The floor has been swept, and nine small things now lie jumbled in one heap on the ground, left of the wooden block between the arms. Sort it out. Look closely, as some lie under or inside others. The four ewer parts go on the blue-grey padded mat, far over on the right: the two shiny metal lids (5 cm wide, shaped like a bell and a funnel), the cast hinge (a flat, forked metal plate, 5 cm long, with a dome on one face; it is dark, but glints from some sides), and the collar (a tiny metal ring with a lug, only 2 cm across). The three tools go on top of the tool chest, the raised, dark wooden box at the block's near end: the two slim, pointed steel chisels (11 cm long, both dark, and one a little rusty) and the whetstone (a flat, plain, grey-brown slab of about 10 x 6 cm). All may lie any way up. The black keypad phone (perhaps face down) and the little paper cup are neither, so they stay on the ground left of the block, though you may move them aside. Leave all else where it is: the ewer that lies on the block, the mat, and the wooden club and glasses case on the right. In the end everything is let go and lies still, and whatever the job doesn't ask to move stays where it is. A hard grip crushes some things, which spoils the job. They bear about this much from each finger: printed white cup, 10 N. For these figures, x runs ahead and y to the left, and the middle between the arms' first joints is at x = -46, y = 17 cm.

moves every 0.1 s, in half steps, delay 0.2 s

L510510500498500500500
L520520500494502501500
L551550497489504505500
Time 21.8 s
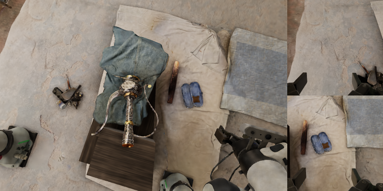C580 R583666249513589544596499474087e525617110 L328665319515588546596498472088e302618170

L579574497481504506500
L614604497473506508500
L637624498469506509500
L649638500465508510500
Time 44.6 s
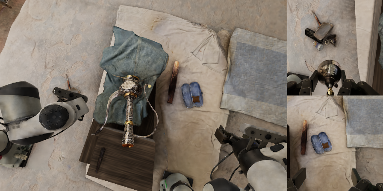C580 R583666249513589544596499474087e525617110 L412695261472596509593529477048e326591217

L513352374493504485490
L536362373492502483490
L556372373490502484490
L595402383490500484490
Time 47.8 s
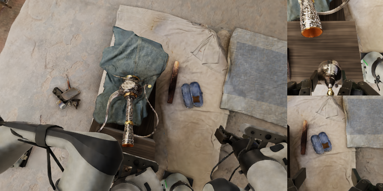C580 R583666249513589544596499474087e525617110 L488662211500600500597500474048e377616240

hold
hold
hold
hold
hold
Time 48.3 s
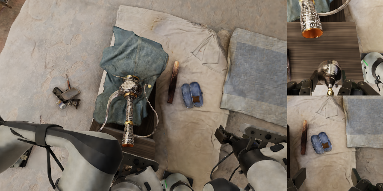C580 R583666249513589544596499474087e525617110 L488662211500600500597500474048e377616240

hold
hold
L503500497
L503500497
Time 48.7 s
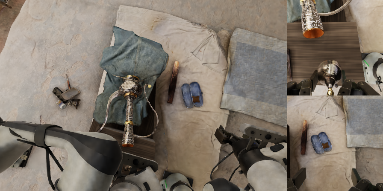C580 R583666249513589544596499474087e525617110 L488662211500600500597500474048e376616240

L503514497
L503528497
L502548500
L500562500
L498562500
L496554501
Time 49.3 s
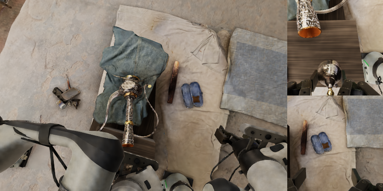C580 R583666249513589544596499474087e525617110 L489667211500600499596500474048e376616241

L496540499
L496528499
L496518499
L498512498
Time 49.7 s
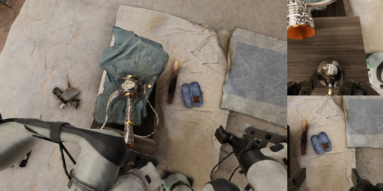C580 R583666249513589544596499474087e525617110 L488676211499600499596500473048e375615244

L498508498
L500506498
hold
hold
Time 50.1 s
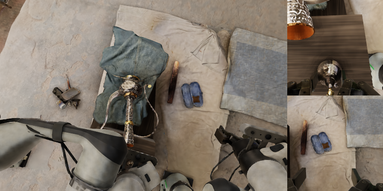C580 R583666249513589544596499474087e525617110 L488678211499600499596500472048e375615244

L502498498
L502496498
L502496498502496500515
L501498496500498500515
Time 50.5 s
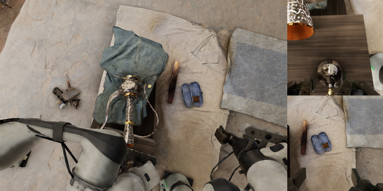C580 R583666249513589544596499474087e525617110 L488678211500600499596500473048e375615244

L501500496500500500515
L501502496500500500511
L502490498
L502478498
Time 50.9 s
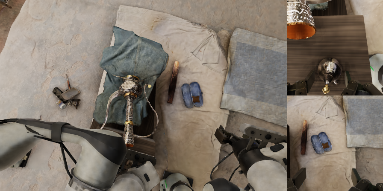C580 R583666249513589544596499474087e525617110 L488678211500600500597500474062e374614244

L502448500
L502420500
L487382505
L473354508
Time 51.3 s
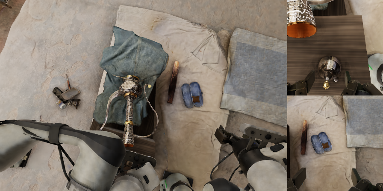C580 R583666249513589544596499474087e525617110 L488673211501600500597499475062e374613242

L433384521
L428430526498502502500
L387476543500500502500
L349512556
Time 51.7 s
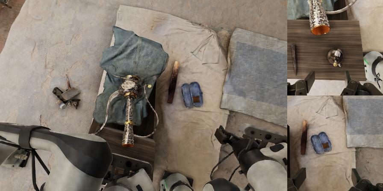C580 R583666249513589544596499474087e525617110 L482654210502600499597498477062e368608240

L316530567505500503500
L300538579513498503500
L340538574518496500500
L340534572522494497500
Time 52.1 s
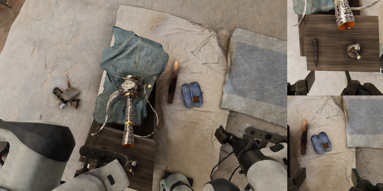C580 R583666249513589544596499474087e525617110 L462653214499600490597499477062e347596235

L339530566518496496500
L324528567513498495500
L329546581511500494500
L335568586509500494500
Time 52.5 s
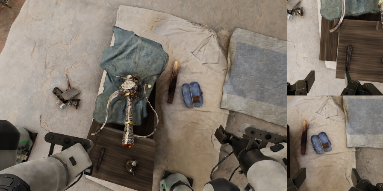C580 R583666249513589544596499474087e525617110 L438659224498600496599502484062e322592213

L366602591507502494500
L398628596505502497500
R488498492 L429646598
R476498485496500501500 L448654598502506500500
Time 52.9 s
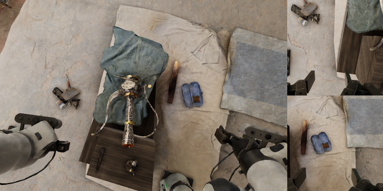C580 R583666249513589544596499474087e525617110 L416670240500600499599500490062e307596198

R440494462490500502500 L460654599500506502500
R406488443487500505500 L465652600498506502500
R363476420485502505500 L471652599497506503500
R337468403485502507500 L476654597497508503500
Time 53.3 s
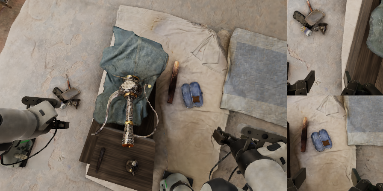C580 R578667246512592538597498475087e524620108 L406694258501600502600499494062e307596198

R323466394483502508500 L480656597495508503500
R319468395483502508500 L482658596495510505500
R317468403483502508482 L488644587495512507500
R317470413481502508482 L496632577493514508500
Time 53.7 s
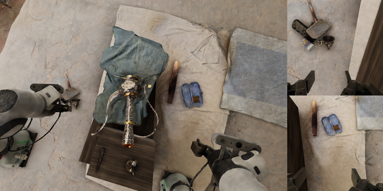C580 R553663232509596527597498475087e524630101 L399716275503600503600497500062e316593208

R316470426479502507484 L511602551493516506500
R314468435475504508500 L521576530493516504500
R313466443473504508500 L531542510495518503500
R310466448471504508500 L537518500497518503500
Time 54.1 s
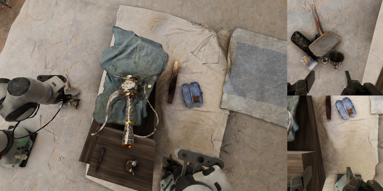C580 R525660220506598518597499475069e525635098 L393733287501600501600499503062e326590224

R327468456471502508500 L538502494498518502500
R342468463471502508500 L536498494500518502500
R383474472477502509500 L533500493500518502500
R415478478481502508500 L531500491500518502500
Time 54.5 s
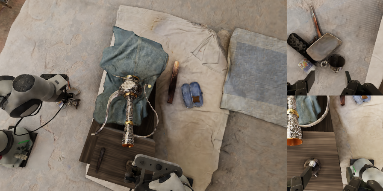C580 R499656213503600508597499475069e524631101 L394735288501600500600499502062e329590230

R452484486485504507500 L527502492498514502500
R473490490489504505500 L519504494496508501500
R484494491493504504500 L508506498
R488496492495504503500 L500506500
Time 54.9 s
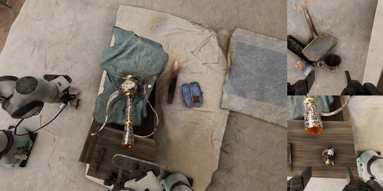C580 R489654211502600502597499476069e524625104 L397735287501600501600499495062e330590231

R490498492495504503500 L496504501
R490498492495504503500
R490496494 L498496498
R493496497 L498496498
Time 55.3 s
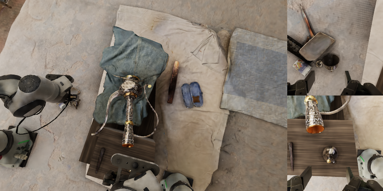C580 R489654211501600501597499475069e524624105 L398736287500600499600500495062e331590233

R496498501 L498496500
L498496500
L498496500
L498496500
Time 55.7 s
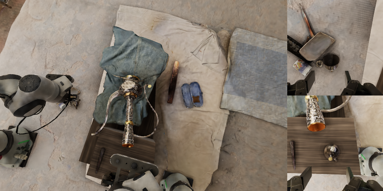C580 R488653210500600499597500474069e524623106 L398736287500600499600500495062e331590233

L498496500
L498496500
L498496500
L498496500
R502512500 L498510500
R502524502 L498524500
R503554505 L496554501
R506582509 L498584500
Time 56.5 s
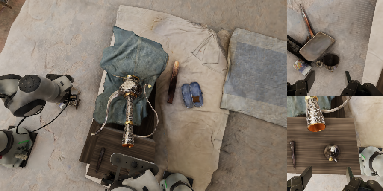C580 R487654211500600499597500474069e523623106 L398736287500600499600500494062e331590234

R509596514 L499598496
R514600515508500500500 L506604490495496497500
R515586511511500502500 L510592490493496495500
R516574507513498501500 L512578489493494495500
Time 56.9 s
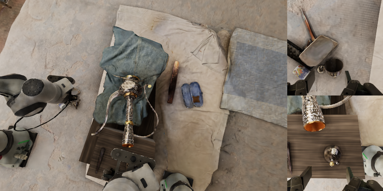C580 R487664212500600495596498473069e523624106 L395744289498600503600502492062e333591242

R515558503513496501500 L516562490493494495500
R513550503513494501500 L518548490495494497500
R513542503511494502500 L520540489495494497500
R513538503511494502500 L520534487497496497500
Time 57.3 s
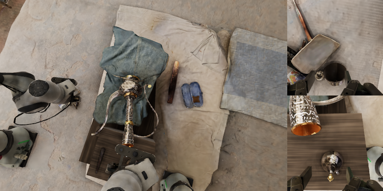C580 R487673212500600496596498472069e522626104 L395753289499600501600502493062e336594253

R513532503511494502500 L518530488497496497500
R511528504511494502500 L516530488497496497500
R511524504510494500500 L514526489497494497500
R511522504510494500500 L514524489495494497500
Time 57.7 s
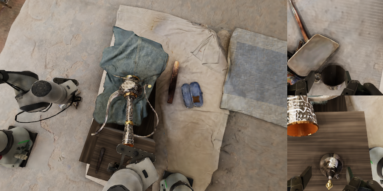C580 R487676212500600495596499472069e523628103 L395755289498600502600502492062e337596256

R511518506510494500500 L513524487495494497500
R511516506511494502500 L512522487495496497500
R511514506511494502500 L512522487495496497500
R511512504511494502500 L512522487495496497500
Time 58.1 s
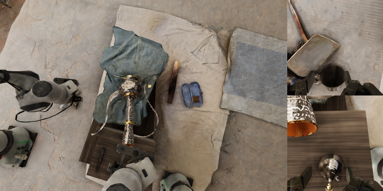C580 R487678212501600495596498472069e523628103 L395755289498600502600502493062e338596257

R511512504511494502500 L512522489497496497460
R511512504511494502500 L508518492498496498460
R511510502511496502460 L505510495498498498460
R510508500508496500460 L501500496498500500460
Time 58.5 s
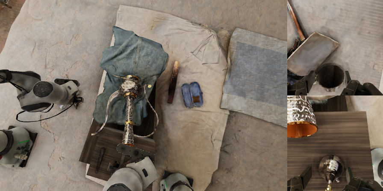C580 R487678213500600497596499473069e523629102 L397757288500600500600500494051e339597258

R506504499504498501460 L501486496498500500460
R502500500502500502460 L501474496498500500460
R502500500498500500460 L501442496
R502500502496500501460 L498412498
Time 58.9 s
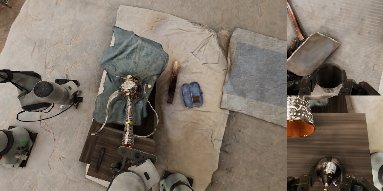C580 R488679212500600502597501474048e524632100 L397757288500600500600500495050e339597258

R500486500496500499460 L492362493
R500472500 L487322488507506503490
R498440500 L491302457511508504490
R500408500 L498296427515510503490
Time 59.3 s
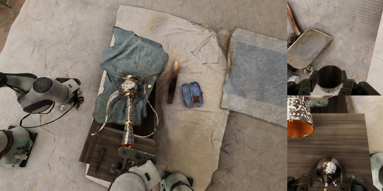C580 R489679213499600502597501474048e525633099 L401746285501600494600498497050e335594246

R541376507495500495490 L506302398513510501490
R582356517494502493490 L513310384510512500490
R647386535492502493490 L517318382508510498490
R695422547491502496490 L519324383505508497490
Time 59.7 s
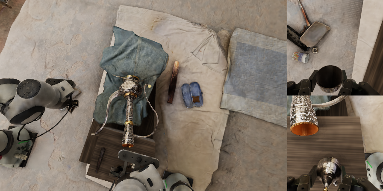C580 R490669212498600504597503475048e525632100 L404722276499600497600501493050e325590220

R726462557489502496490 L523328382503506495490
R736488558489502496490 L527332381501506494490
R732516570489502496490 L529334379499506494490
R729536581490504494490 L530334377497506495490
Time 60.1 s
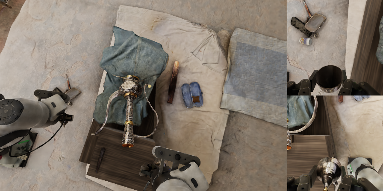C580 R522657219497600504597504475048e526625104 L409694257498600501599502488050e311595200

R719564593492504493490 L544340374497506495490
R715584600490504492490 L560348372495508497490
R710600605490502492490 L593376375495508497490
R708608606488502492490 L623404381494510499490
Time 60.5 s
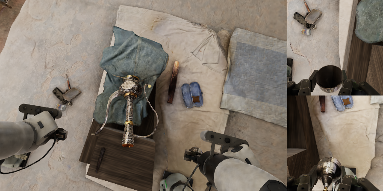C580 R554665231497600505597504475048e527614114 L416670241500600502599501485050e307597196

R708610608489502494490 L658446398492510502490
R710612609487502495490 L680474417489510505490
R715612610487500495490 L689494436489510506490
R662576583487500495490 L647494453484510503490
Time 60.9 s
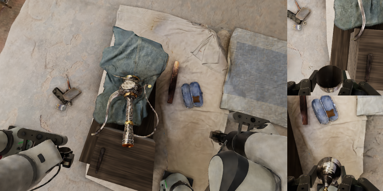C580 R582682245497600506596504474048e533599133 L434659226502600506598499482050e317595203

R665578589486500493490 L619492453480510504490
R617546564488498492490 L602486461482508502490
R640560576490498492490 L618486449486508501490
R609542556490498492490 L596490444484508501490
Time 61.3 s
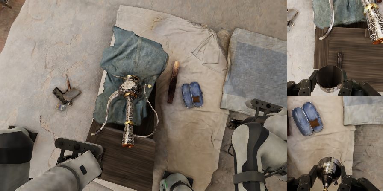C580 R603695256496600504596505473048e544590156 L455660223501600507598501480050e337593226

R639564574490498494490 L620500431483508506490
R665588590490498494490 L624504438487508507490
R696610608493498495490 L630494441491508506490
R711630621491500498490 L604488444493508506490
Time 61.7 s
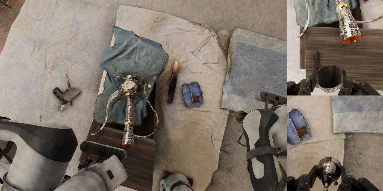C580 R619702263499600504596502474048e554590174 L473661218502600503597499477050e357602244

R719644628492498500490 L574480457493506504490
R718648634492498500490 L537474473493504504490
R715648637492498500490 L510464490494504501490
R692636628494498499490 L495460497
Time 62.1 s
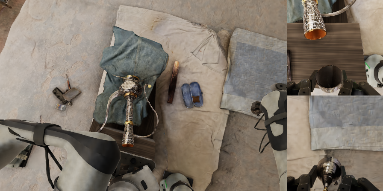C580 R648718276500600503596501473048e570600198 L489665211500600502597500476050e375615241

R666626619495496503490 L487462499
R620600596495496505490 L485466495500506500490
R584576576497496507490 L484470491500508500490
R545550554497498507490 L484474491500508500490
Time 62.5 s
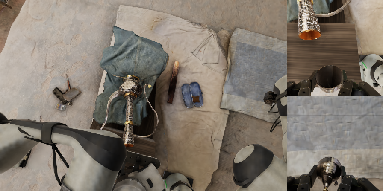C580 R674734290502600501596498473048e586619217 L490663212500600500597500477050e378618240

R517532539499498506490 L486478493500508500490
R500524529499498506490 L489486498
R492522520499498506490 L494494501
R489524517497498507490 L497500503
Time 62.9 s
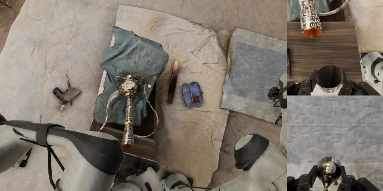C580 R681737295502600501596498473048e592630222 L488660211500600500597500474050e378617239

R488526513497500507490 L498504502
R495526513 L498504502
R501520512 L498504502
R504510507 L498504500
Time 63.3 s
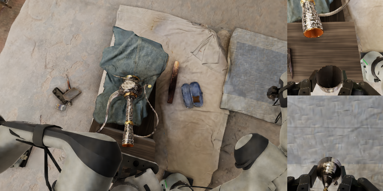C580 R679739296500600500597500474048e593632223 L488659211500600500596500473050e378617239

R503502503 L498504500
R500494502 L498504498
R498492500 L500504498
R498494498 L499502496
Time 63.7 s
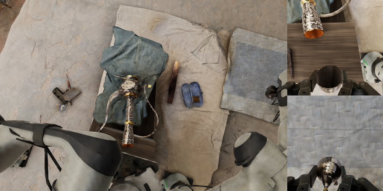C580 R680741297499600500597501475048e594634223 L488659211500600500596500474050e378617239

R495496497
R495498497
R495498497
R495498495
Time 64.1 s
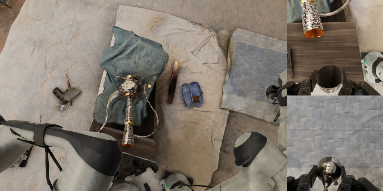C580 R680740297499600500597501474048e594634223 L488660211500600500596500473050e377617239

R495498495
R495498495
R495512495 L502510502
R494528493 L502522502
R495548495 L500542502
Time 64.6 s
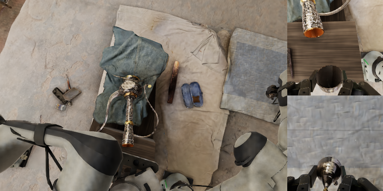C580 R680740297499600500596501474048e594634224 L488660211500600500596500473050e377617240

R499562496 L498556502
R504566501 L497558503
R509566504 L495552503
R511556506 L492540502
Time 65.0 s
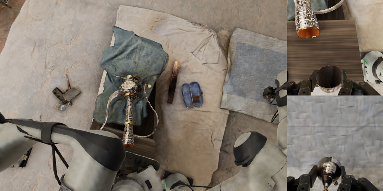C580 R678746295498600499596502473048e595635224 L489667211500600499596500473050e377617242

R514546507 L492530500
R514536507 L494520499
R514530509 L494514499
R514524509 L496510499
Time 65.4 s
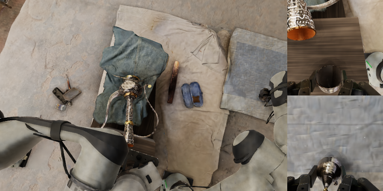C580 R678753295498600498596502473048e595638225 L489674211499600499596500472050e376616244

R514522509 L497508497
R514520509 L497504497
R514518509 L497502495
R514516509 L497498495502494500490
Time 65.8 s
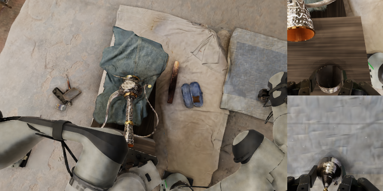C580 R678754295498600498596502473048e596639225 L488677212499600499596500472050e375616245

R515514511 L497498495502494500490
R515514511503498495515 L497498497
R512514510502498498515 L499498496
R510510506502498498515 L499498496502496500515
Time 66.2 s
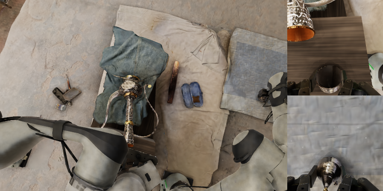C580 R678755295499600499596501473048e596639225 L488677212499600499596500472050e375615245

R508506507502498500508 L499498496502496500515
R505488505 L499498496502496500515
R502474502 L499498496502498500511
R500444500 L501486496
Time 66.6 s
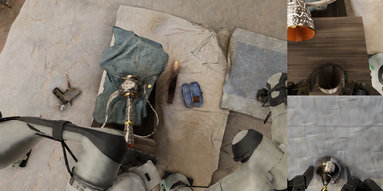C580 R680756296500600500596500473062e596640225 L488677212499600499596501474065e375615245

R495418497 L501474496
R479372486 L502446498
R466336475 L502422500
R419334448495498503500 L477394507498502500500
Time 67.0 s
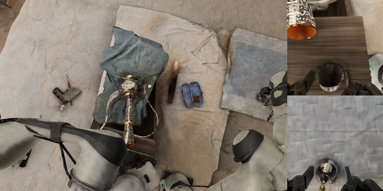C580 R681749298501600502596500473062e595637224 L488675211500600500597500474065e374614244

R376350419492498502500 L454378512496506501500
R335380391490498502500 L408408527495512503500
R358426396488498501500 L415444531495512503500
R351436390489500498500 L379484547497516505500
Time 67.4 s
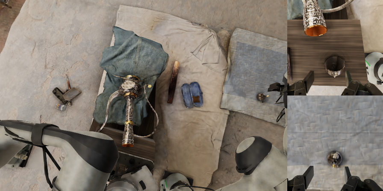C580 R673726296499600504597502474062e588622218 L483659211501600498597499474065e369610242

R347438384491500498500 L352510553497520503500
R334432377493502495500 L332518556497522503500
R369446398493500497500 L363522557504516501500
R360438394495500497500 L363522565514514499500
